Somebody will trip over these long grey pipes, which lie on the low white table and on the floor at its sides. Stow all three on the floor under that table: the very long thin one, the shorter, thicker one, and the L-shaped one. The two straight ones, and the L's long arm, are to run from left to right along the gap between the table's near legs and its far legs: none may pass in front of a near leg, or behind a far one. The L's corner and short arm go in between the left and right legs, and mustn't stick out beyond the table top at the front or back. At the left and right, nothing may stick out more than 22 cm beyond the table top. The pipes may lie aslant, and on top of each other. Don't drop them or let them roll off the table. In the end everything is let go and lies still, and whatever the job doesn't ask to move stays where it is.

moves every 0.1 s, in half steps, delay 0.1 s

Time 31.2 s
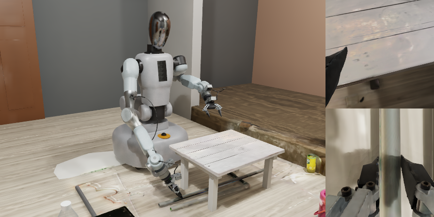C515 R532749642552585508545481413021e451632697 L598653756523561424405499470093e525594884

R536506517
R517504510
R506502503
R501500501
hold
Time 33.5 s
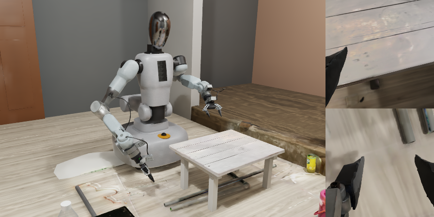C515 R485717643554584497519485403052e395626715 L598653756523561424405499470093e525594884

R373478512503526500500
R372486513503528500500
R369494513504530501500
R370500515504530501500
R369502513503530500500
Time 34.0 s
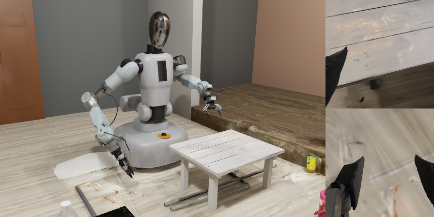C515 R453714647552584487494489401052e377615731 L598653756523561424405499470093e525594884

R369506513503532500500
R369512513504534501500
R369518516506534500500
R369520513506536500500
R366526513506538500500
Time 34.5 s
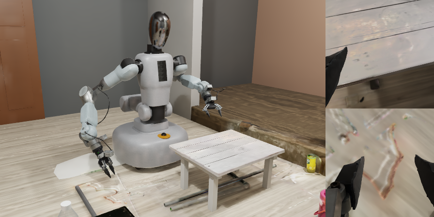C515 R422716650548585476467492406052e371609746 L598653756523561424405499470093e525594884

R369528513506538500500e495492536
R367532512504538501500e500496527
R369536510504538501500
R376546509506542500500
R378556503506544500500
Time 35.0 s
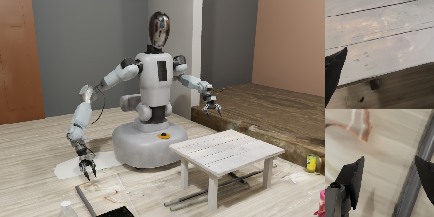C515 R390724653538586466438496422052e371610753 L598653756523561424405499470093e525594884

R415564490504542498500
R443568483504538498500
R479560481504528498500
R495550482504520498500
R504526487501510499500
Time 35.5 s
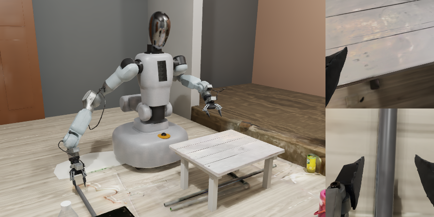C515 R375738650527587459417499444052e378618750 L598653756523561424405499470093e525594884

R498508496
hold
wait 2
R505520494
R512538487500504500500
R519546482
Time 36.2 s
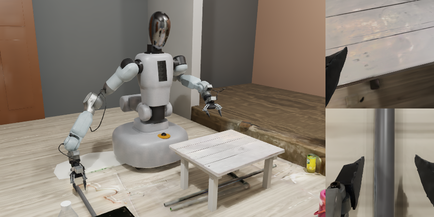C515 R375743648526587458415499447052e381621746 L598653756523561424405499470093e525594884

R515546481
R509536484
R505528488
R503516494500500500460
R501506499500500500460
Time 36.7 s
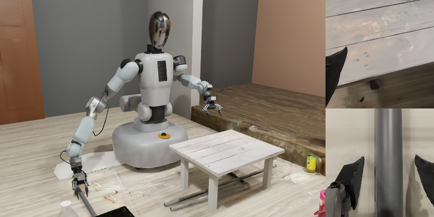C515 R378752644526587458415500448048e386626738 L598653756523561424405499470093e525594884

R500500500500500500460
R501500499500500500475
R501500499500500500475
R500500500500500500475
R500482500
R501464499
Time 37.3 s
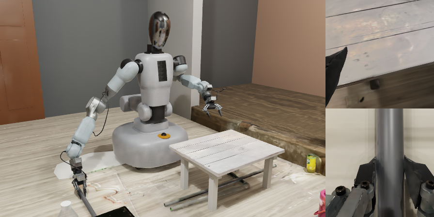C515 R378752644525587458415500448026e386626739 L598653756523561424405499470093e525594884

R501440496
R501422490
R501422487
R502432489
R504460493
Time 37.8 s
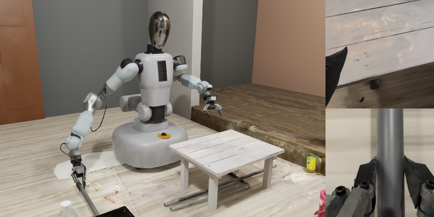C515 R378738645525588459414500448026e380621747 L598653756523561424405499470093e525594884

R503482494
R503494494
R501494496
R501496496
R501496496
R501496496
R500496497
R500498497
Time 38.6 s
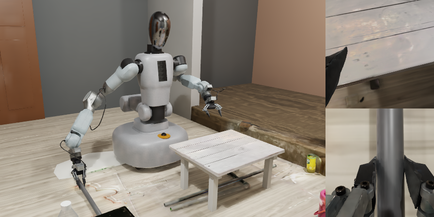C515 R378735644525587458415500448026e379619749 L598653756523561424405499470093e525594884

hold
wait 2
R516500501500494500490
R531500501500490500490
R552500502500484500490
R565500503500480500490
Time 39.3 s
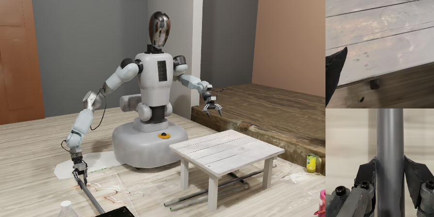C515 R382735644527587459417500444026e379619748 L598653756523561424405499470093e525594884

R582498502499476499490
R595498500499472499490
R605498501500468497490
R609498499499468499490
R607498498499468499490
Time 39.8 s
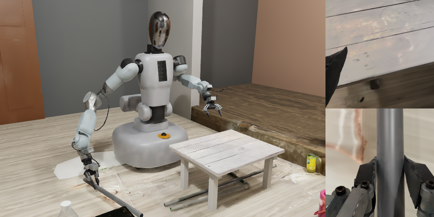C515 R403735645537587467432500426026e379619746 L598653756523561424405499470093e525594884

R610498500498466496490
R609496499497466497490
R609498502499468499490
R613498503500468497490
R615496502499468499490
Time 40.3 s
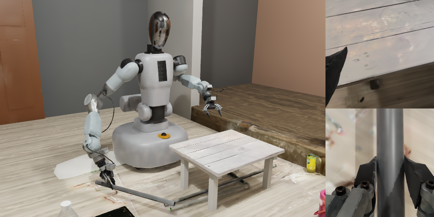C515 R430735646546586478456500410026e382622738 L598653756523561424405499470093e525594884

R616496500500468500490
R619498503500468500490
R620498501499468499490
R622498503499468499490
R626500507501468499490
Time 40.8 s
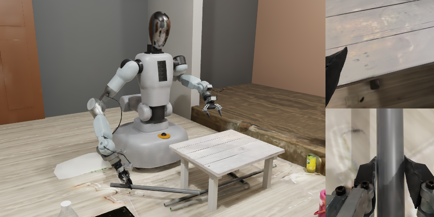C515 R458734647550586491484500401027e390626726 L598653756523561424405499470093e525594884

R624500507501470499490
R624500507499470499490
R624502510500470500490
R622502514501470499490
R622500514501470499490
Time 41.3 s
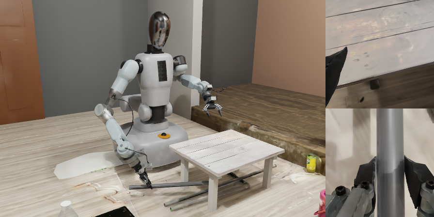C515 R488734649551586506511500401026e406631713 L598653756523561424405499470093e525594884

R617502520500468500490
R620500523500468500490
R615514529500470503490
R610526530499472504490
R592544530500476503490
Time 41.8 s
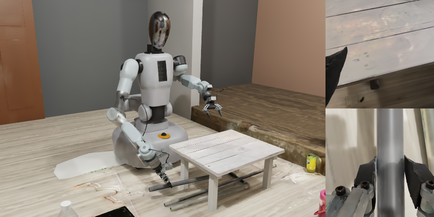C515 R517736654547586519538500408027e428634703 L598653756523561424405499470093e525594884

R575554525500480503490
R536560514500490503490
R512560508
R494550503
R494538503
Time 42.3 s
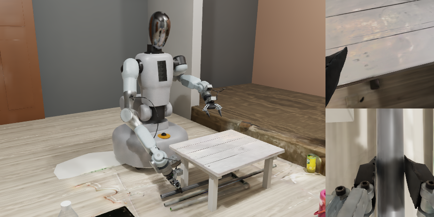C515 R530748658544587524549499413027e449633698 L598653756523561424405499470093e525594884

R504518501e522490488
R504506501e508492491
hold
hold
hold
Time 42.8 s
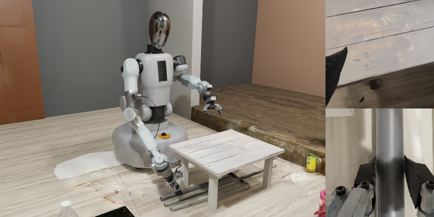C515 R530751659543587524549500413027e453631697 L598653756523561424405499470093e525594884

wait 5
R500498500499498501520
R499498499499498501520
R488484495500500500520
R473476489501500501509
R461452481
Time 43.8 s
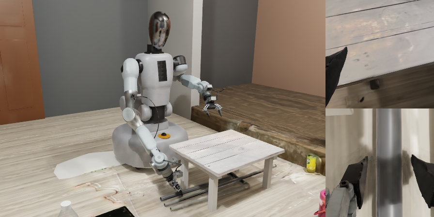C515 R528749657542587524549500413046e449631696 L598653756523561424405499470093e525594884

R459430479
R464410480
R471398484
R477392490
R477390490
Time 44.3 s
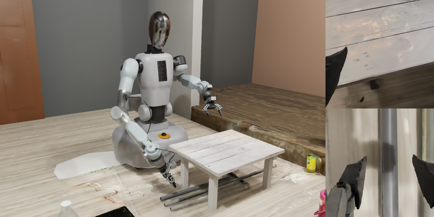C515 R518730653542587525549501413047e431629695 L598653756523561424405499470093e525594884

R473392491
R470394492e428462484
R449410491e421454483
R429424489
R413478489
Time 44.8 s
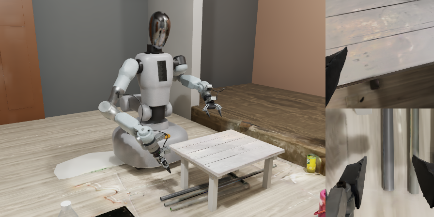C515 R508705650543587524549501413047e413622693 L598653756523561424405499470093e525594884

R409524490
R409558496e457482512
R418566495e469484507
R435558497
R449548502
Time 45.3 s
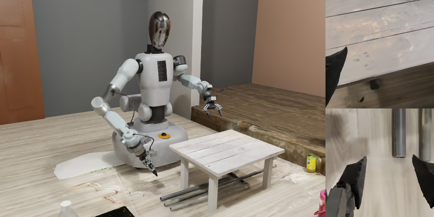C515 R488712647543587524550499413047e402617694 L598653756523561424405499470093e525594884

R473526500
R487512502
R497502503
hold
hold
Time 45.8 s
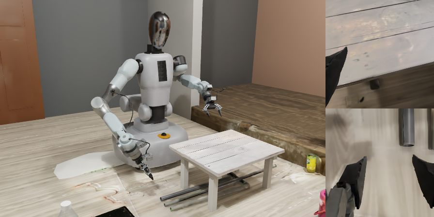C515 R484716647543587524549500413047e402617695 L598653756523561424405499470093e525594884

hold
hold
hold
hold
hold
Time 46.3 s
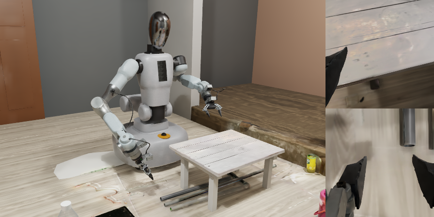C515 R484716647542587524549500413047e401617695 L598653756523561424405499470093e525594884

hold
hold
hold
hold
hold
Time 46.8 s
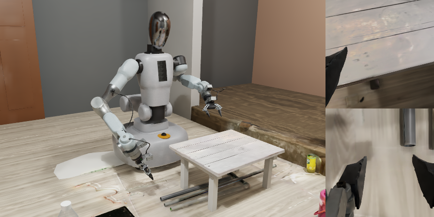C515 R484716647542587524549500413047e401617695 L598653756523561424405499470093e525594884

done
